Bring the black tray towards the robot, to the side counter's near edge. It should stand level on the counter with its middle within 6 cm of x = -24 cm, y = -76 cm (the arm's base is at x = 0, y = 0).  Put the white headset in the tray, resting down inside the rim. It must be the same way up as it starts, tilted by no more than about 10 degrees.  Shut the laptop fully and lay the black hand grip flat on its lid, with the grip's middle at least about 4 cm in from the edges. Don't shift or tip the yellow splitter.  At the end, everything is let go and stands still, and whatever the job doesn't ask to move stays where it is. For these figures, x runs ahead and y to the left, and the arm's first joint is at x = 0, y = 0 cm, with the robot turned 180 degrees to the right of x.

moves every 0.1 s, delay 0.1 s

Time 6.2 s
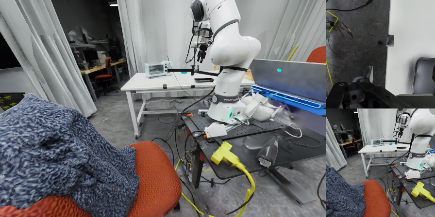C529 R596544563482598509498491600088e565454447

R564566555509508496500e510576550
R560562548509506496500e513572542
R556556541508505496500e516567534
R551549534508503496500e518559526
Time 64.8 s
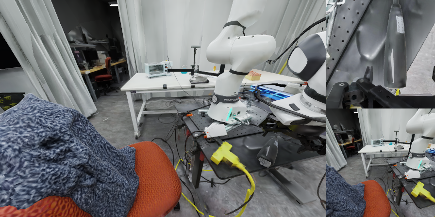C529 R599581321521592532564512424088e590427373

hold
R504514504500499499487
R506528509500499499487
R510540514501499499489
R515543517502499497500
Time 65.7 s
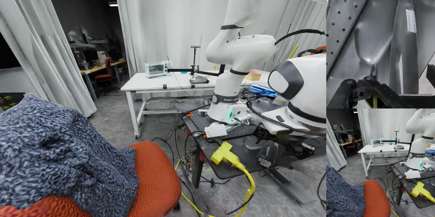C529 R601595326519593532564513424075e573431357

R512519505501499497500
R509513503
R506509501
R505505500501499498460
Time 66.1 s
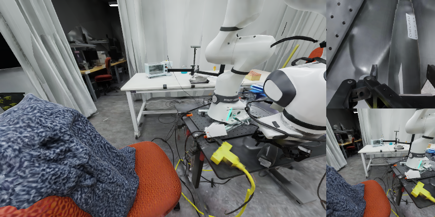C529 R603599328520593532564512424075e569434351

R504504499501499499460
R503503498501499499460
R503503498501499499460
R504503498501500498460
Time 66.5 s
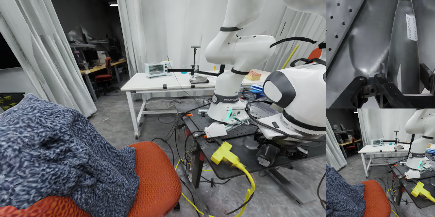C529 R603599328520593532564513424051e569434350

R504502498501500498460
R504502498501500498460
R504502498501500498460
R504502498
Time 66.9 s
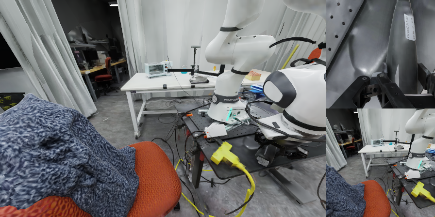C529 R603600328520593532564513425048e570433352

R504502498
R504502498
R504502498
R507478499
R511454500501499498490
R516433504501495499490e610472615
R512419509499491502490e637484650
R514414515498487505490e637503669
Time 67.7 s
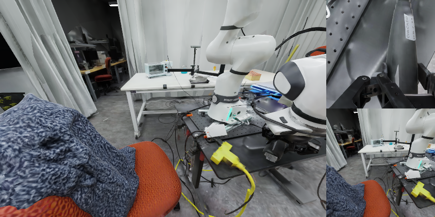C529 R610588329527589536564512424048e581430365

R510432511495488506490e609513643
R513430507491487506490e584528643
R516429508491487504490
R523427515494486501490
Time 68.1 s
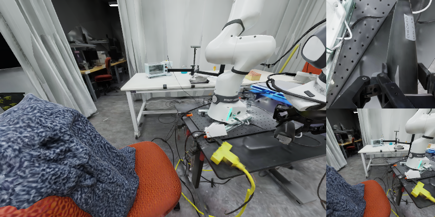C529 R615570334518591538571515431048e604430397

R518446511496490499490
R511467507497494499490
R504484504
R502493504
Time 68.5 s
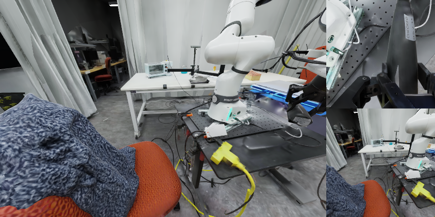C529 R619557336512593534577513437048e609437418

R502496504503500497490
R502496504503500497490
R502497503502500497490
R502498500
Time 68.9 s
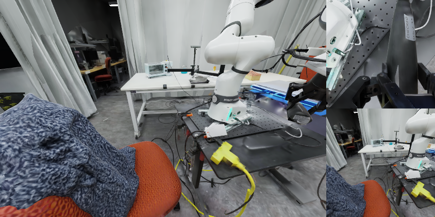C529 R619557337514592536577513437048e610438419

R501498499
R501498499
R501498499
R501499499
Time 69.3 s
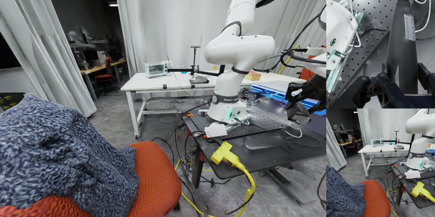C529 R620557337515592536577512437048e610438419

hold
hold
hold
hold
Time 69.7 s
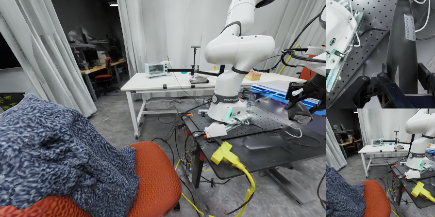C529 R620556337515592536577512437048e610439420

hold
R512500510
R523500519500498501490
R532500527
R536500531499497502490
R536499533498498503490
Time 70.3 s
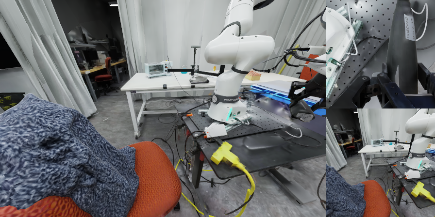C529 R628556342516591538579511440048e609440424

R533500533498499503490
R532500533498499503490
R532501533498500503490
R531501532499500503490
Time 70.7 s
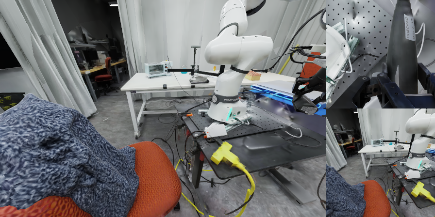C529 R640555352515591538582511443048e605444433

R532501532499500503490
R534500531e486512520
R535500531499500502490e487511518
R535499531
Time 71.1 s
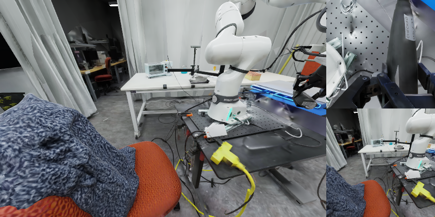C529 R651555362513591538583511445048e601447439

R535499531499500502490
R535499530499500502490
R535499531499500502490
R536499531499500502490
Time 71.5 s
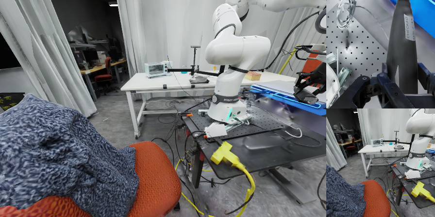C529 R662555371512592539585511448048e598450442

R536499530499500502490
R536499530
R537499530499500502490
R537499530
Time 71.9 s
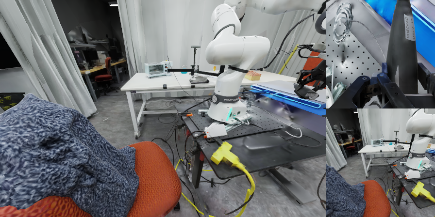C529 R672555380510592539586512451048e598451444

R538499530499500501490
R539499530
R540499529499501500490
R541499528499501500490
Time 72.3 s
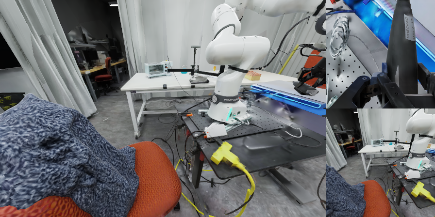C529 R683554390507592539588512454048e598452445

R542498527e508489486
R543498526500501500490e511488484
R544497526
R545496527501501499490
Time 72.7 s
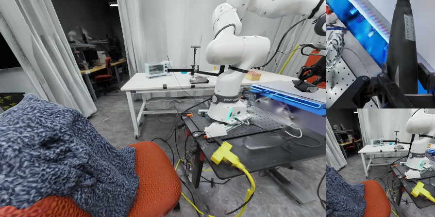C529 R693555399505593537589512457048e601454445

R545495527
R545495529501501499490
R546496530
R545496530501501499490
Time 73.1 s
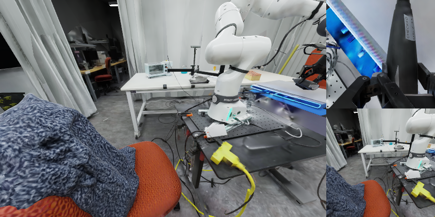C529 R705555408504593538591513460048e606455444

R544502528
R544508526
R542513524501503498490
R538519520500503499490e523509494
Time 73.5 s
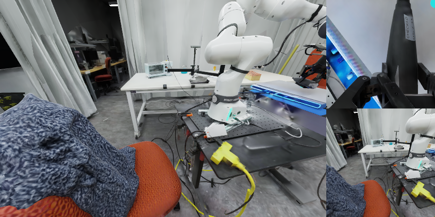C529 R716557418503592540591513462048e612457442

R535523517499503499490
R528521511498504499490
R522518507497504499490
R516513502497504499490
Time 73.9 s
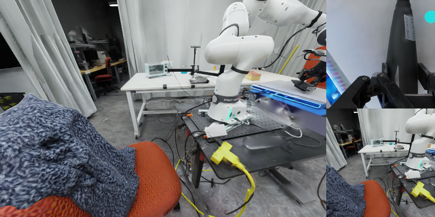C529 R722564423502591541592514463048e618460442

R513511501497504498490
R511508499498505498490
R510506498498505498490
R509504498498504498490
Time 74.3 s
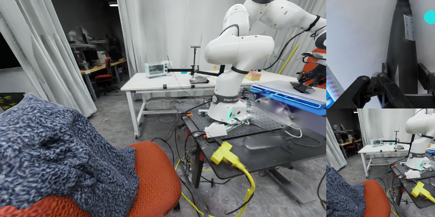C529 R723567423502591540592514463048e619463442

R508504497498504498490
R508504497498504499527
R507504497498504499527
R507504497498504499527
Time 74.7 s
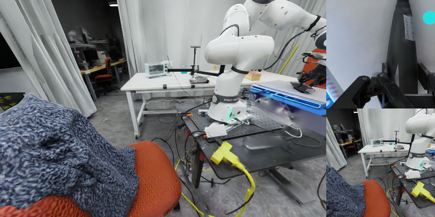C529 R724567423503591541592514463054e620463442

R507503497497504499521
R505502498498503499512
R503501500
hold
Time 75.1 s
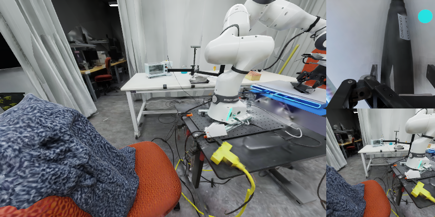C529 R725568423505592539591512460075e620463442

hold
hold
hold
hold
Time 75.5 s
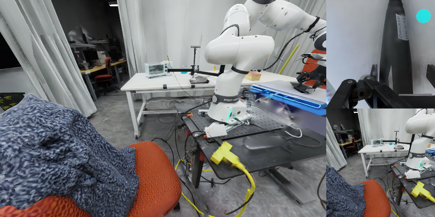C529 R726568423505592539591512459075e620463442

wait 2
R498476493
R497453485
R495431483500500500513
R491417488502499501513
R489416495503499502512
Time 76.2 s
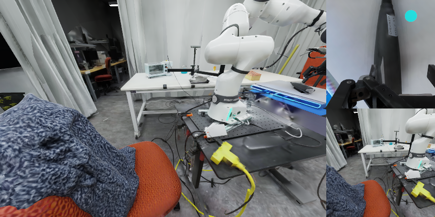C529 R728557418507593536590509458081e618460441

R487420500503499503500e478461475
R487446502503499504500e484471479
R487469505503499504500
R487487504503498504500
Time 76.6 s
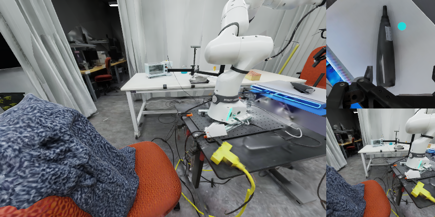C529 R728535416509593537590508458088e613452436

R487496503502498504500
R488497503501498504500
R488497503501498504500
R490497503501499503500
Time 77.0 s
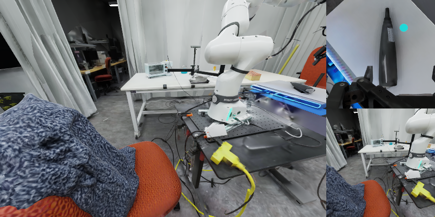C529 R726535416506593537590510459088e612450435

R494496502
R496496501
R498497500
R499498500
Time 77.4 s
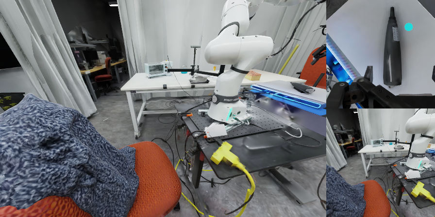C529 R725534417505592538590512459088e612449435

hold
hold
hold
hold
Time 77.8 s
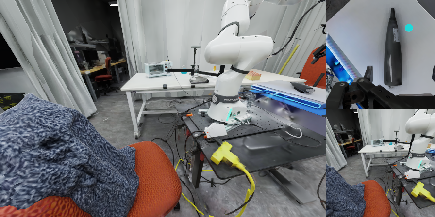C529 R725534417505592539590512459088e612449434

R500502499
R500502499
R500502499
hold
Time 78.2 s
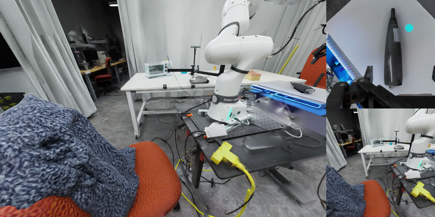C529 R725534417505592539590512459088e612449434

hold
hold
hold
hold
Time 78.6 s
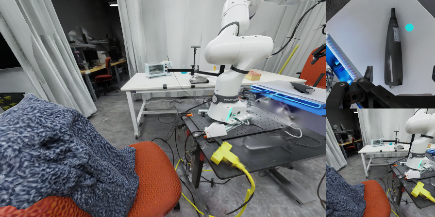C529 R724534417505592539590513459088e612449434

hold
hold
hold
hold
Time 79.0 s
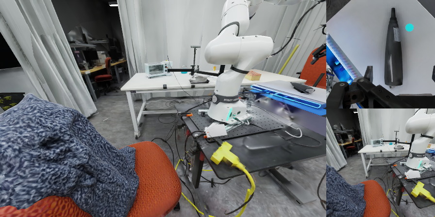C529 R724534417505592539590513459088e612449434

done
